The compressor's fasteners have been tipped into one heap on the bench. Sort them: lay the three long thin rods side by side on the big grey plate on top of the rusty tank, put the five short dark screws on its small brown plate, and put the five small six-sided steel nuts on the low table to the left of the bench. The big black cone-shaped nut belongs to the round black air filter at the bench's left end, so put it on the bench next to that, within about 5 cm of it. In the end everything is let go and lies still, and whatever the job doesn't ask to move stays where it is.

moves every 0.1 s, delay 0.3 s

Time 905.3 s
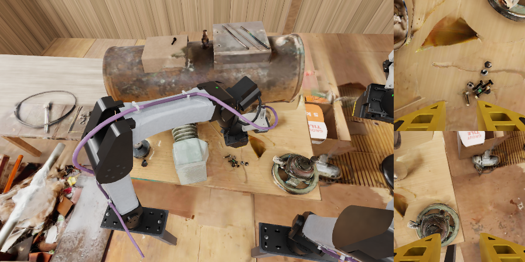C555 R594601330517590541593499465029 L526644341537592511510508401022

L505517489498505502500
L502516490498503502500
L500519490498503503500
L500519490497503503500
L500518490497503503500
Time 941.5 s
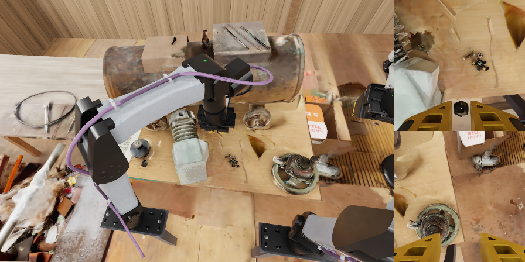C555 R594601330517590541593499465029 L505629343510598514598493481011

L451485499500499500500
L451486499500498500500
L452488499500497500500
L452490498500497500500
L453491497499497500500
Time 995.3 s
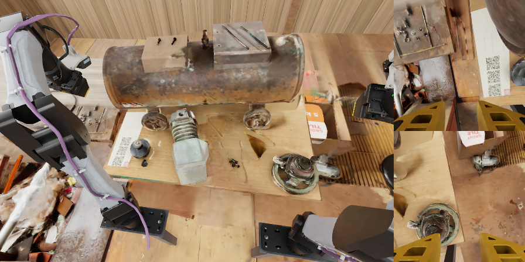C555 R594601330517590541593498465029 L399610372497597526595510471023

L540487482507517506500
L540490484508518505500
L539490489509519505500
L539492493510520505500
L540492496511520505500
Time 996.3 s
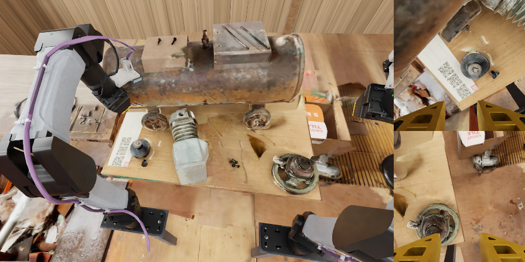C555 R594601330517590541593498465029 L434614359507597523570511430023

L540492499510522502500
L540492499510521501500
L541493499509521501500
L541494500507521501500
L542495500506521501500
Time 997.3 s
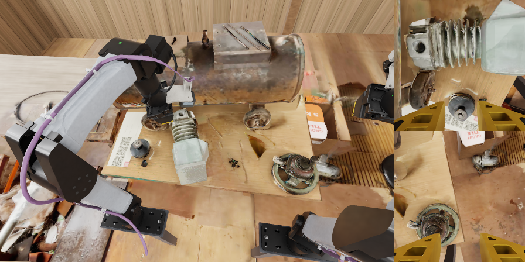C555 R594601330517590541593498465029 L471621352517598513513511401023

L544496501507518499500
L543496502507517498500
L542499501507516498500
L543500499507516498500
L544502498506516497500
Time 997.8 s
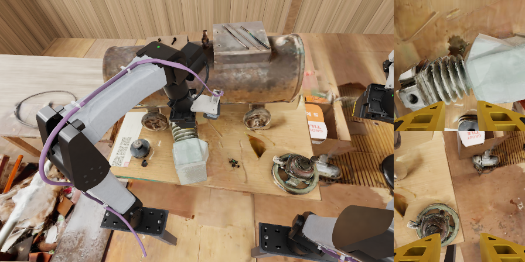C555 R594601330517590541593498465029 L486625348517598507489509401023

L543504498507516497500
L542506497506515497500
L542507495506515496500
L542509494506515496500
L541511493506514496500
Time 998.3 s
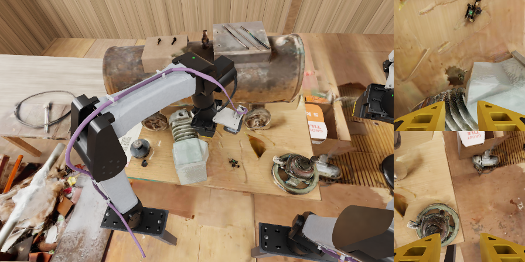C555 R594601330517590541593498465029 L503633343515599501464506407023

L540513493506514495500
L538516491506513495500
L535518490506513496500
L531520488505512497500
L523515493504509497500
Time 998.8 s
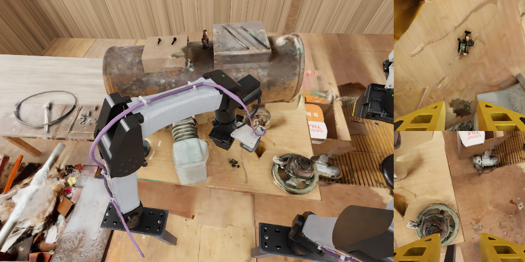C555 R594601330517590541593498465029 L516643337513599498447506416023

L518513496504507497500
L515511498504505497500
L515511498504505497500
L513507498504504497500
L510506500504503497500
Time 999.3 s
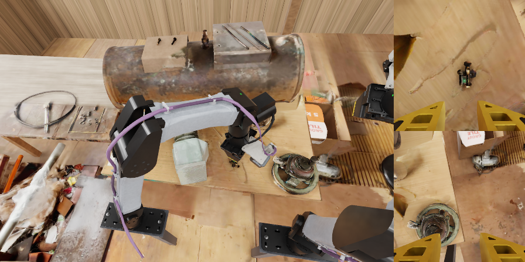C555 R594601330517590541593498465029 L524652332514599497436506424023

L508504502504501497500
L507505503504501497500
L507505503504501497500
L506505503503501498500
L506505503503501498500
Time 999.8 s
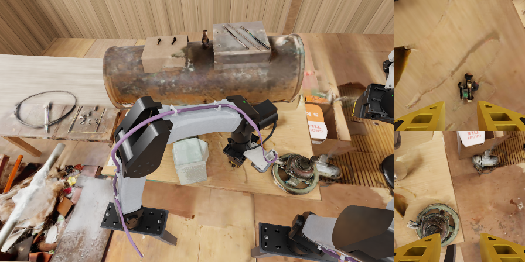C555 R594601330517590541593498465029 L526657330514599497433507426023

L507505503503500498500
L506502502503500497500
L506499502503500497500
L506496503504500497500
L507494503504500497500
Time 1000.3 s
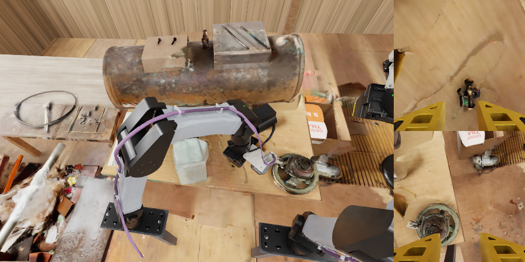C555 R594601330517590541593498465029 L526660330514599497433507426023

L506494502503500498500
L505494502503500498500
L505494502503500498500
L504494503503500498500
L503494503
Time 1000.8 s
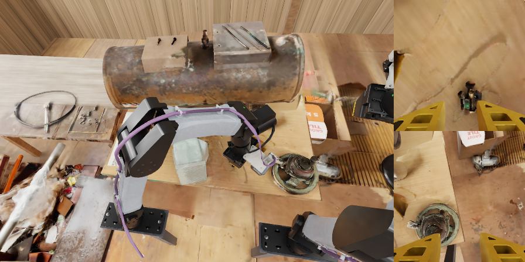C555 R594601330517590541593498465029 L526662330514599497433508426023

L502495502
L502495501
L502495501
L501495500
L501495500
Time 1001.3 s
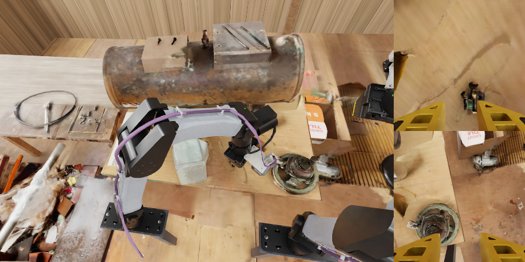C555 R594601330517590541593498465029 L527662331515599499432510427023

L501495500
L501495500
L501495500
L501496500
L501497500
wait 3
L499509498498497502500
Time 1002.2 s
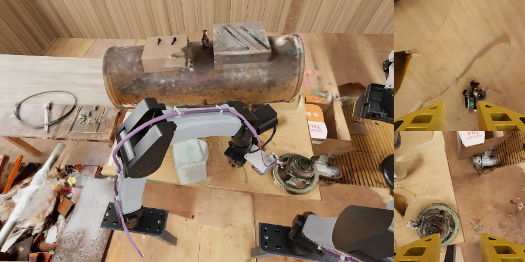C555 R594601330517590541593498465029 L527660331516599500432511427023

L498516496497495504500
L497522495496494506500
L496526494496494507500
L496527495496495507500
L495529496496497507500
L494528497496498507500
L493529497496498507500
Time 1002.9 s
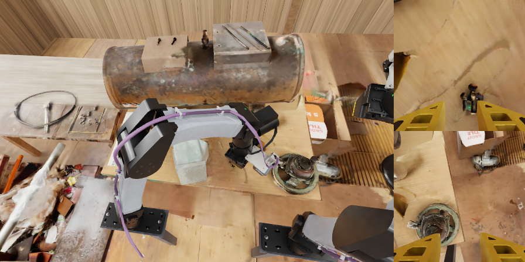C555 R594601330517590541593498465029 L527661330515599500435509424023

L493528497496499507500
L493527497496499507500
L493527497496499507500
L493527497496499507500
L493526497496499507500
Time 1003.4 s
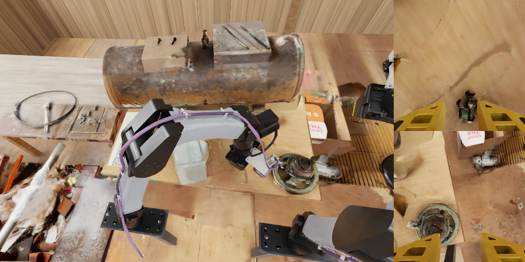C555 R594601330517590541593498465029 L527664329513599498436507423023

L493524497496499507500
L494522497497499506500
L494520498497499505500
L494519498497499505500
L494519498497499505500
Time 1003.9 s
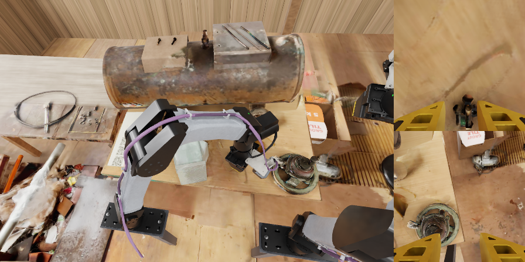C555 R594601330517590541593498465029 L527667329510599497436505423023

L494519497497499505500
L495517498497499505500
L496511498498499503500
L498504499
hold
hold
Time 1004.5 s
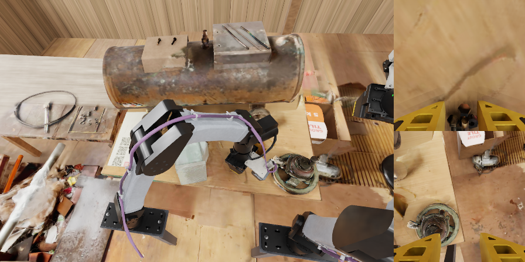C555 R594601330517590541593498465029 L526671328506600495437501423023

L499500499500500500495
L499500499500500500495
L499500499499500500494
L499500500499500500494
L499500499500500500494
L499500498500501500495
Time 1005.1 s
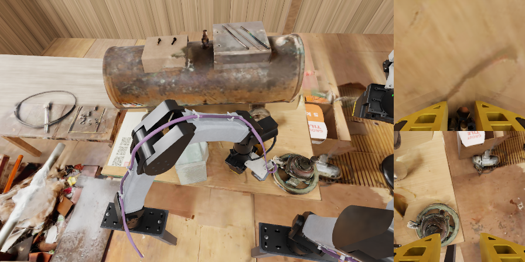C555 R594601330517590541593498465029 L526672328506600495437500422018

L499500499499500500495
L498500500499500500495
L499500499499500500495
L499500498499501500495
L499500498499501500495
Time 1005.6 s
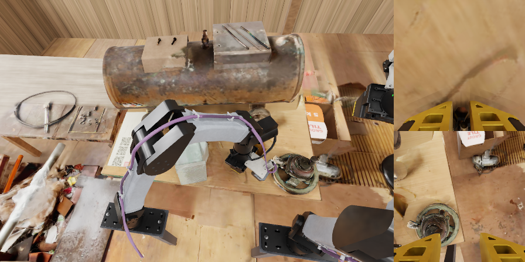C555 R594601330517590541593498465029 L526672328506600495437500422010

L503498495500501500507
L507497492
L511489492501500498500
L515481492502500496500
L510462498503500493500
L504443507504499491500
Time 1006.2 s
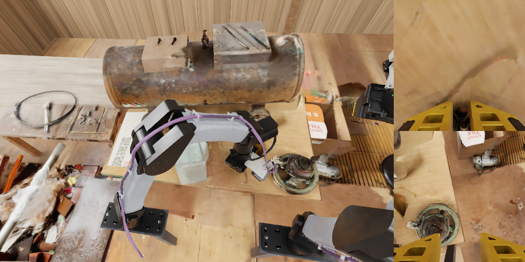C555 R594601330517590541593498465029 L526672328506600495437500423010

L498433511505499490500
L494430512504499491500
L494449511503499493500
L496468507502500497500
L498481503
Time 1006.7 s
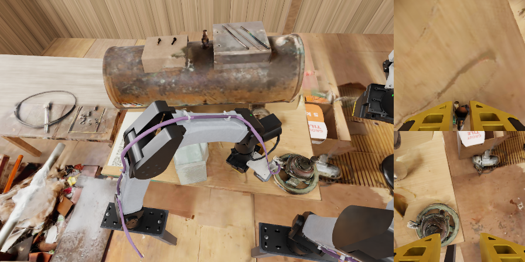C555 R594601330517590541593498465029 L527662326511599497436505423010

L500483503
L502483504502501497500
L503483504502501497500
L503484504502501497500
L503486504502501497500
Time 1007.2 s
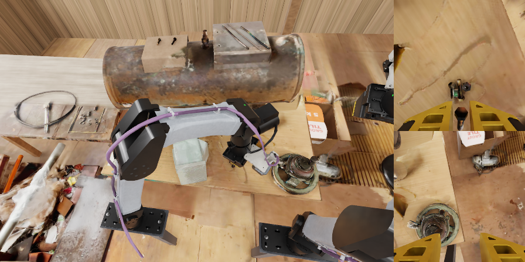C555 R594601330517590541593498465029 L525656327512599498438506422010

L501490503
L500496502
hold
hold
hold
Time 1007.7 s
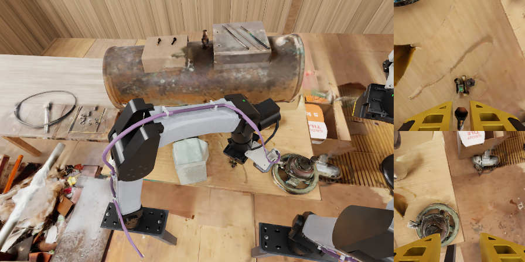C555 R594601330517590541593498465029 L526652328515599499437509423010

L495490509501493497500
L490478516502487494500
L485467522503481492500
L482463522503478491500
L480466520502477492500
L479471521501476493500
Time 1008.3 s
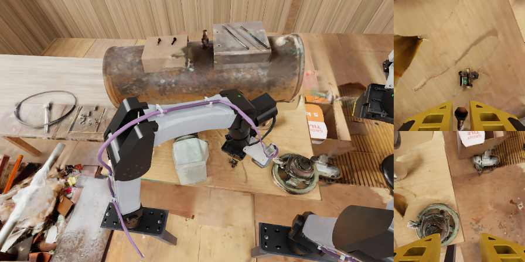C555 R594601330517590541593498465029 L524648332519598502442512420010

L479473522501475493500
L479472522501474492500
L480469523501474491500
L480467524502474490500
L481466526502474490500
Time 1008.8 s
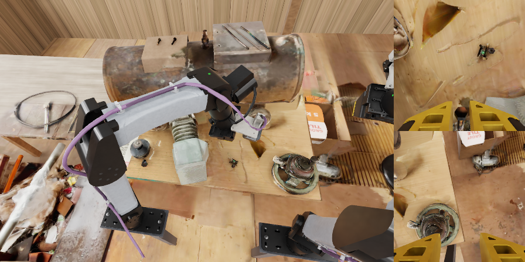C555 R594601330517590541593498465029 L516633341528595511467521408010

L482467526502474490500
L482467526502474490500
L482467526502474490500
L482466526503475490500
L482465526503475490500
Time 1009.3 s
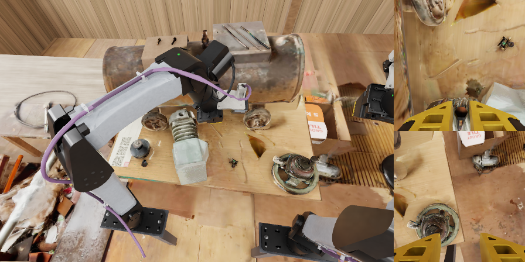C555 R594601330517590541593498465029 L507620350534591522499524403010

L481465526503476489500
L480465526503476489500
L480464525504476489500
L481463525504477489500
L480464525504477489500
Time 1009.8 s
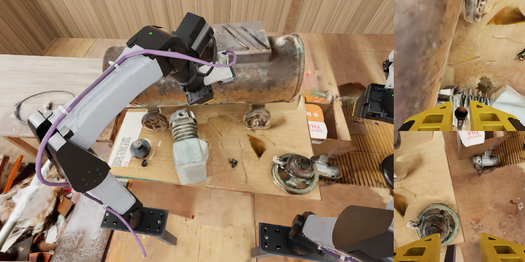C555 R594601330517590541593498465029 L499606360537586534529525407010

L479465527504476489500
L479470529503476489500
L479473530502476489500
L479479535501475489500
L479485539500475489500
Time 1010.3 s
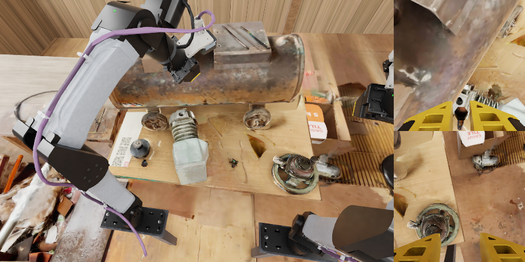C555 R594601330517590541593498465029 L490590368538579549555523420010

L479491543499475489500
L478494546499474489500
L478497548499474489500
L478500549500474489500
L479509551498476490500
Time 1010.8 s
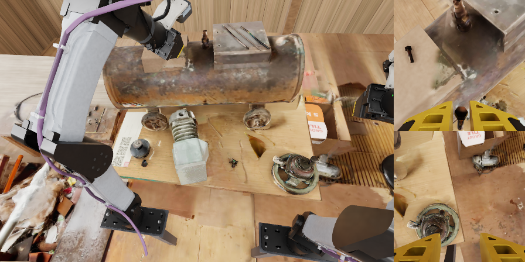C555 R594601330517590541593498465029 L480578376535572560575517437010

L482515550497479491500
L485518547497482493500
L489519540497485494500
L495520533498489496500
L499519527498492498500
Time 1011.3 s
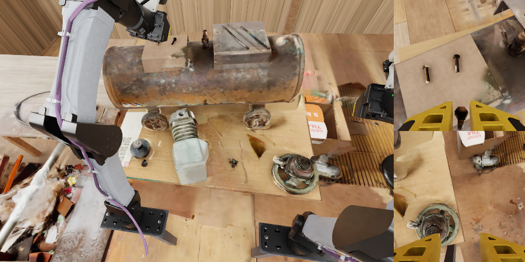C555 R594601330517590541593498465029 L470577392525569568592504461010

L502516524499494499500
L502518525499495500500
L502518524499495500500
L502518523499495501500
L502516522499495500500
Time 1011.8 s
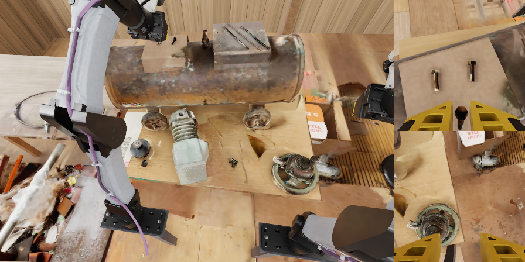C555 R594601330517590541593498465029 L468581397522571566595500468010

L502517523499496501500
L502516522500496501500
L502515520500496501500
L501515519500496501500
L501515519500496501500
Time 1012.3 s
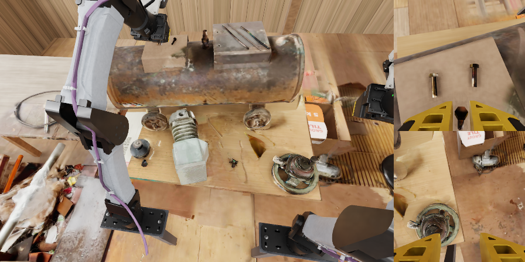C555 R594601330517590541593498465029 L468583399522573565595499469010

L502515519500496501500
L502515519500496501500
L502515519500496501500
L502515519500496501500
L502515519500496500500
L502513518500497500500
L503508514
L502501509
L501497504
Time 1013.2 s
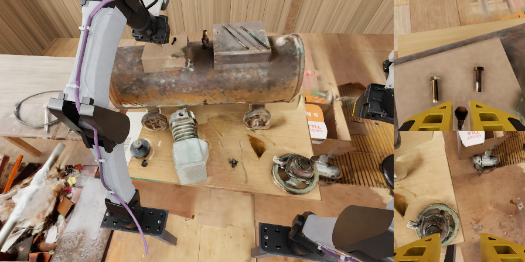C555 R594601330517590541593498465029 L468586401520574564596500471010

L501497501
hold
hold
hold
L500499499500500500514
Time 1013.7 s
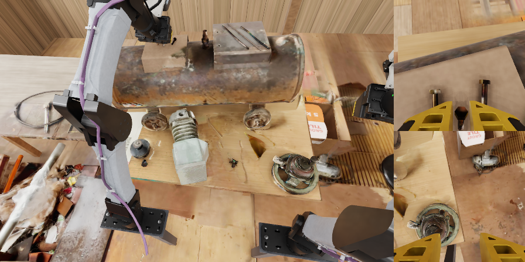C555 R594601330517590541593498465029 L468588404519573565596500473010

L501499499500500500514
L501500499500500500508
hold
hold
hold
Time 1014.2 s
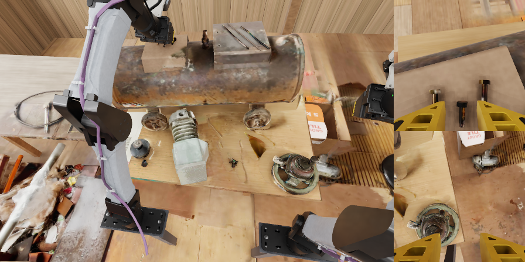C555 R594601330517590541593498465029 L468588405519573565596500473023

L499495497501500500500
L498491495502500500500
L497482491504500499500
L497473486506500498500
L502470473505501497500
L508467461504502496500
L515473451500502496500
L520485447496503496500
L521500447491503497500
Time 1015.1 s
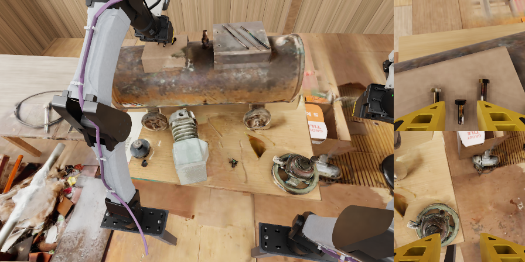C555 R594601330517590541593498465029 L468586403519573566596499473023

L519513450487502498500
L518517452487501498500
L517517452487501498500
L516517453488501499500
L516516456490501499500
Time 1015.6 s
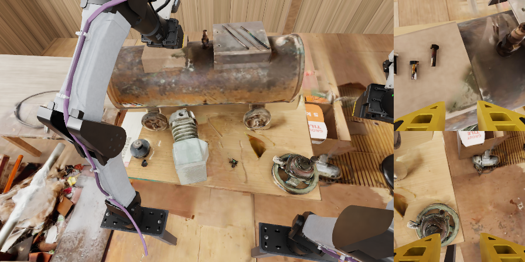C555 R594601330517590541593498465029 L479584388526575561595493468023

L516519458490501499500
L516521461491501500500
L517520466492500499500
L518519469494500499500
L519518471495500499500
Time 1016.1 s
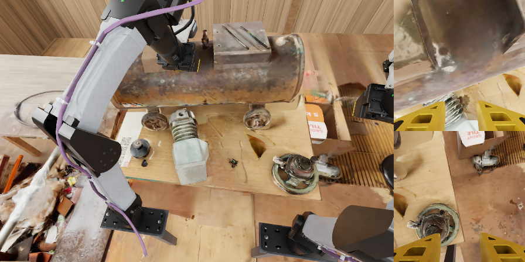C555 R594601330517590541593498465029 L488595374527584546594488467023

L519518471495501499500
L519517472495501499500
L519517472495501499500
L519517471495501499500
L520518471495501500500
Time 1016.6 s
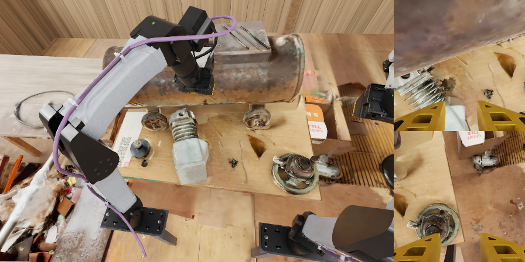C555 R594601330517590541593498465029 L497608363526590534593486466023

L520520471495500501500
L520522473495500501500
L520526474494500502500
L519531476494499504500
L519535477493499505500
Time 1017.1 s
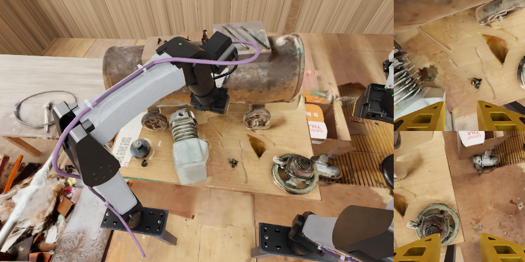C555 R594601330517590541593498465029 L507618352526593526592485463023

L518539477493499506500
L515540478494499506500
L513541478494498506500
L511540479495498506500
L509542480495498506500
